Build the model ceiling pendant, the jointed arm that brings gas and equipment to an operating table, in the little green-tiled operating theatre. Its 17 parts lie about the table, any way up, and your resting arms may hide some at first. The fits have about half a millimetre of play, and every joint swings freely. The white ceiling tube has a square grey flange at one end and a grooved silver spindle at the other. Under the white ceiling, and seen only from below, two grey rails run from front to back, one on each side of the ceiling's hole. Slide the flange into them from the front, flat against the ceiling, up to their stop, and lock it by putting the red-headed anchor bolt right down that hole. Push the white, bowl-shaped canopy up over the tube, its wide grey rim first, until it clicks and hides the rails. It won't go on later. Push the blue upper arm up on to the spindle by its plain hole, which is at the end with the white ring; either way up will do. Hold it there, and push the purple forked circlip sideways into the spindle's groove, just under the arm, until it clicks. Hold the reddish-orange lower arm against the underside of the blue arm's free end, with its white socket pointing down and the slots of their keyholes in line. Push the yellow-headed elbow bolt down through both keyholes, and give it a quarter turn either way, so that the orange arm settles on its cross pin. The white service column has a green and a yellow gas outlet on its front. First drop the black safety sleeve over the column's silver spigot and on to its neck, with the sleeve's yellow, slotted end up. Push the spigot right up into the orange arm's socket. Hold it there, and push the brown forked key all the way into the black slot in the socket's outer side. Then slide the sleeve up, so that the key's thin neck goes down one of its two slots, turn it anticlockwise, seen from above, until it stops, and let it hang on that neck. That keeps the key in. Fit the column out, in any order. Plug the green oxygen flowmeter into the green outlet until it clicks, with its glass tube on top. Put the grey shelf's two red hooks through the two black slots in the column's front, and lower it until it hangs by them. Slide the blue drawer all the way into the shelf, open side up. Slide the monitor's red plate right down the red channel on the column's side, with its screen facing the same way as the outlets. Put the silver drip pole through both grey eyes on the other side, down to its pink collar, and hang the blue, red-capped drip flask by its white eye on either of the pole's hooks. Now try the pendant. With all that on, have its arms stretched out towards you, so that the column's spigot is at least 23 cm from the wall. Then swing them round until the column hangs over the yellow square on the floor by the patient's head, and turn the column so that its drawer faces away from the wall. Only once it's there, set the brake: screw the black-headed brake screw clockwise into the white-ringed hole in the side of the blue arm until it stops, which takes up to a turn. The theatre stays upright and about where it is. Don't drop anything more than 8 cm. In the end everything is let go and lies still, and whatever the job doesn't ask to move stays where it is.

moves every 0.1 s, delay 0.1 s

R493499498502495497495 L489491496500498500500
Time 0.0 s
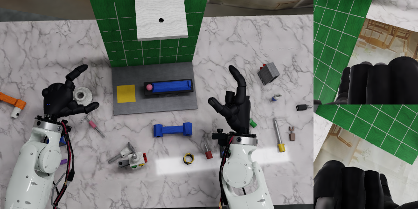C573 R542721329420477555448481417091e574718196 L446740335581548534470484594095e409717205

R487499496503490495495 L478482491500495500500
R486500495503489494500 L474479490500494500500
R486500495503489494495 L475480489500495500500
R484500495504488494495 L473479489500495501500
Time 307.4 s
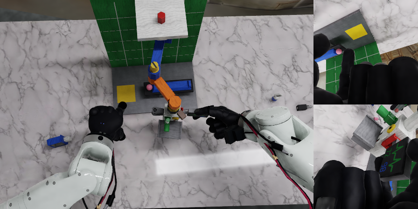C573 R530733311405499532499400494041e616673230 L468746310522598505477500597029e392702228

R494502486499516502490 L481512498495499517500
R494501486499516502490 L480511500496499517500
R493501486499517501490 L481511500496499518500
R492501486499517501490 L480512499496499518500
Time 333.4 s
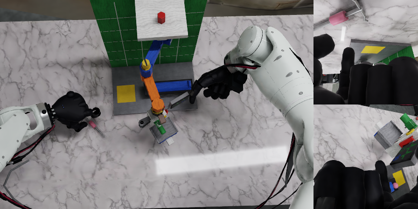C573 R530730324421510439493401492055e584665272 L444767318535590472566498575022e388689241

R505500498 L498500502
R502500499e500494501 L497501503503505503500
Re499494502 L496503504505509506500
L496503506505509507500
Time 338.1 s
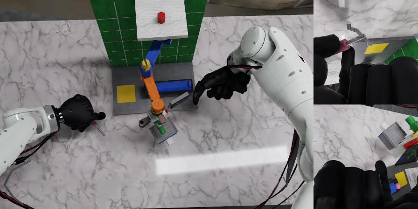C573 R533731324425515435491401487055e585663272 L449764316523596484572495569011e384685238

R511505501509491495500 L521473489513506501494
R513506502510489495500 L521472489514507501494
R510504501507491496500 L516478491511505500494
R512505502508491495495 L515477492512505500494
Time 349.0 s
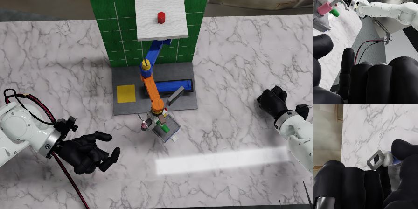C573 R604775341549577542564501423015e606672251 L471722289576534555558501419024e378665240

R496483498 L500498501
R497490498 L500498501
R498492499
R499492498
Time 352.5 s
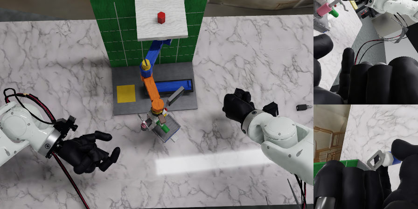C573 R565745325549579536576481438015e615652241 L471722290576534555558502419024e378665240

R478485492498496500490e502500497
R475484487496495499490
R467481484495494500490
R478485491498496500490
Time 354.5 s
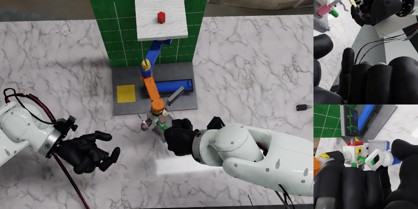C573 R519724295533588534594472481015e610646250 L471722290576534555558502419024e378665240

R476499492499492502490
R471502493500490503490
R470503494500490504490
R476503496499492503490
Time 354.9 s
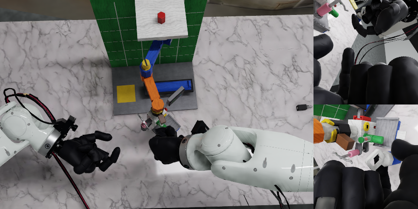C573 R509724292525589537597475494015e606646256 L471722290576534555558502419024e378665240

R481503501500495502490
R485503505500496501490
R488503506500497501490
R491503506e494506507
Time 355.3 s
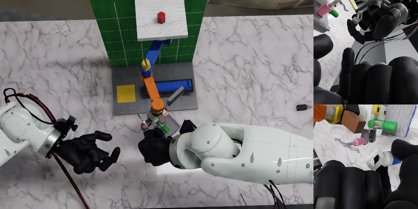C573 R503726293522590538597477500015e601647261 L471722290576534555558502419024e378665240

R492502504500498501490
R492502503
R492501504501498501490
R492501504
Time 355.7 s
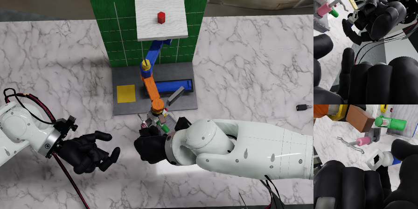C573 R501727294520590538597477503015e599648263 L471722290576534555558502419024e378665240

R493501503500499501490
R496500502
R498499501
R498499501
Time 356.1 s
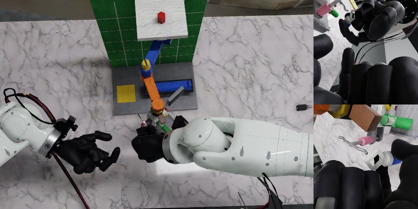C573 R499728295519590538597478503015e598648264 L471722290576534555558502419024e378665240

R498499500
R498499500
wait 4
R498500503
R497500506499501500490
R497501508
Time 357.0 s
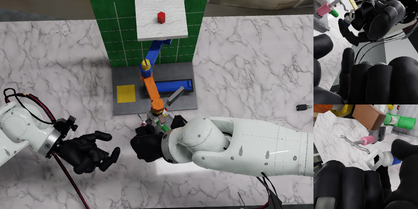C573 R498728296519591538598478503015e597648265 L471722290576534555558502419024e378665240

R497502507
R498502504
R498502504
R498502504
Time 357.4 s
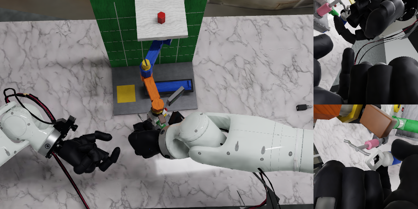C573 R497728298519591538598478503015e596649266 L471722290576534555558502419024e378665240

R498503503
R499505502
R500503501
R501502500
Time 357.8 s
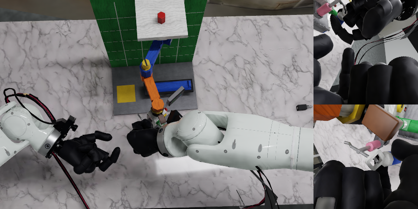C573 R496729298519591538598478503015e595649267 L471722290576534555558502419024e378665240

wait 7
R500501501
R500501501
R501501500500500500521
R500501500500500500521
R500500500500500500513
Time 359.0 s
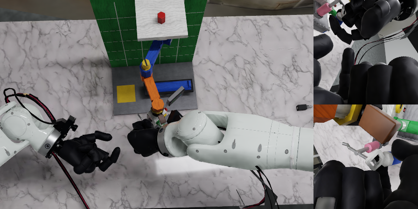C573 R496730299519591538598478503026e595649267 L471722290576534555558502419024e378665240

hold
hold
hold
hold
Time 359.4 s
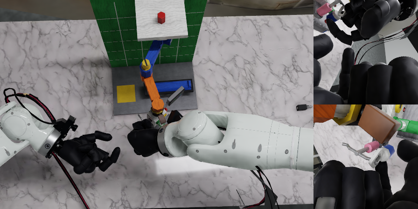C573 R496730299519591538598478503027e595649267 L471722290576534555558502419024e378665240

R499495496
R498489491
R496479483
R494472477
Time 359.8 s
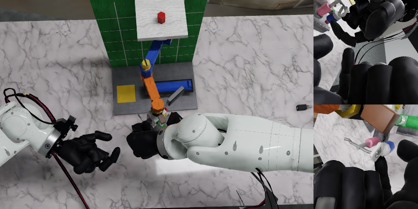C573 R496726295520591537598478502027e596648265 L471722290576534555558502419024e378665240

R510481487500501498500
R527492500500504496500
R537499507499507496500
R524500503499504497500
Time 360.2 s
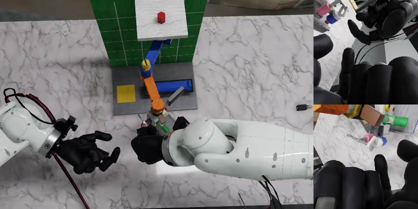C573 R504721293525590535597474497027e601645261 L471722290576534555558502419024e378665240

R524501504499504497500
R531501506499505496500
R537502508499507495500
R524501505500504497500
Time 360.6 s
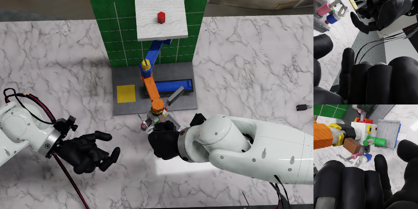C573 R516722296532589532595469491027e606645255 L471722290576534555558502419024e378665240

R524502507500505497500
R530504509500506496500
R536506512500508495500
R524504508500505497500
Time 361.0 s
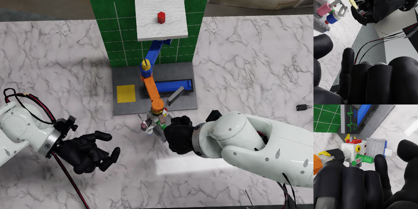C573 R526723299539587529592465484027e610645249 L471722290576534555558502419024e378665240

R524505509500505497500e507506490
R529507511500507497500
R534509514501509496500
R524506510501506497500
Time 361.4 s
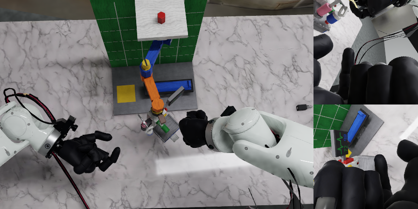C573 R537725304545585527589461475027e613647245 L471722290576534555558502419024e378665240

R524508509500506498500
R529510512501508498500
R534512515501510497500
R523508510501506498500
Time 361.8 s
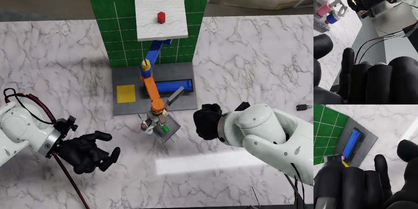C573 R547729308550584523584459466027e615648242 L471722290576534555558502419024e378665240

R523509511501506498500
R527511513502509499500
R533514515502511499500
R523510509501507499500
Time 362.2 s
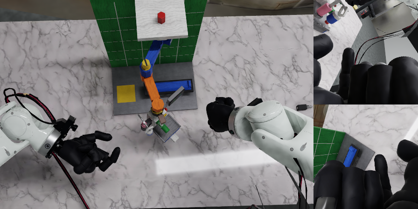C573 R557732314554582519580459456027e616649240 L471722290576534555558502419024e378665240

R523511510502507500500
R527513513503509501500
R534516514503511501500
R522511509502507500500
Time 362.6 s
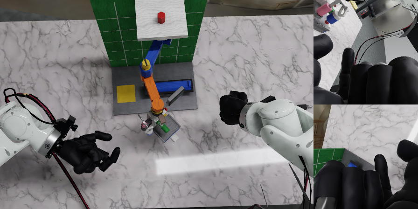C573 R567737319555582517574461445027e616650238 L471722290576534555558502419024e378665240

R522512509502508501500
R526514512503511503500
R533517513503512503500
R522512507502508501500
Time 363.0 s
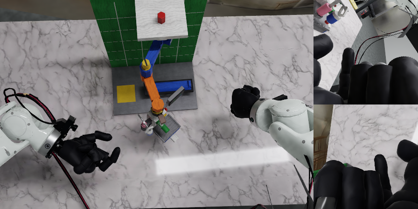C573 R577742324554583513568466435027e617652238 L471722290576534555558502419025e378665240

R522513507502509503500
R526515510503511505500
R530516510503511504500
R530517508503512505500
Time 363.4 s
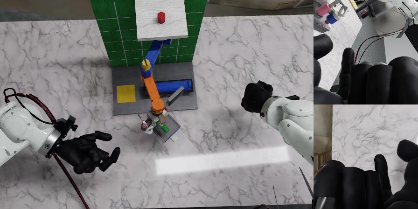C573 R586747328551586509560473425027e617654238 L471722290576534555558502419025e378665240

R531518508504514507500
R527515506503511505500
R527515505503511505500
R529516507504513508500
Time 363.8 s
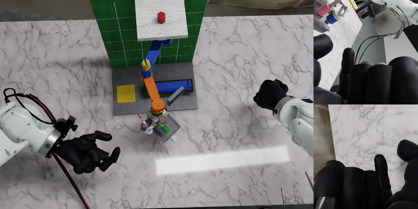C573 R596753331544590506548482414027e616656238 L471722290576534555558502419025e378665240

R525513504502510506500
R525513502502510505500e500511498
R528515503504513508500e499513498
R524513501503511506500
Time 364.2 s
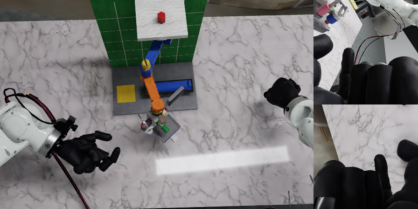C573 R607758333534594503535491407027e616660238 L471722290576534555558502419025e378665240

R524513499502510505500
R521513501502510508500
R526514498502510507500
R516508499501505503500
